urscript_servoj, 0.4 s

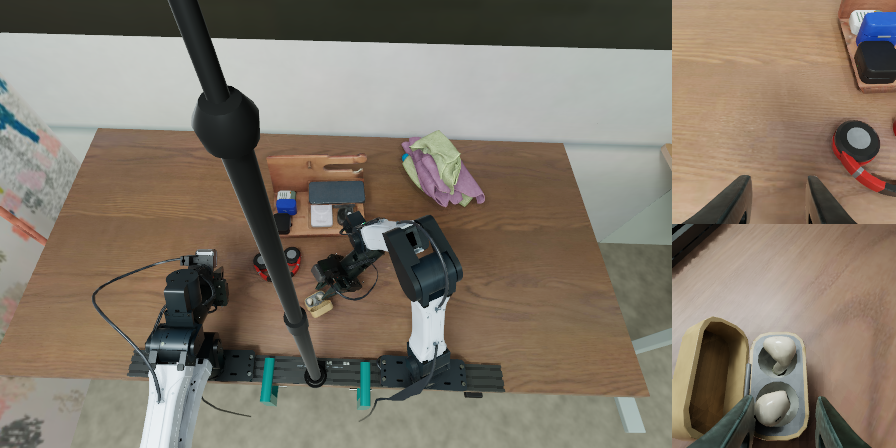R joints 28 112 55 -41 -53 -97, 191 -5 44, -42 67 -61, 86 51 -4, 28. L joints 0 10 18 -42 0 0, 193 252 145, 83 1 -56, 1 -100 0, 26. Camera -152 -36 1001, 49 0 -87, 3 -100 1
servoj([0.4884, 1.9461, 0.9662, -0.7143, -0.9165, -1.6856]) # right
rq_move(176) # right
servoj([-0.0046, 0.1725, 0.3096, -0.7410, 0.0032, -0.0078]) # left
rq_move(181) # left

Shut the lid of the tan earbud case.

servoj([0.4883, 1.8853, 0.9803, -0.7527, -0.9181, -1.6852]) # right
rq_move(185) # right
rq_move(182) # left
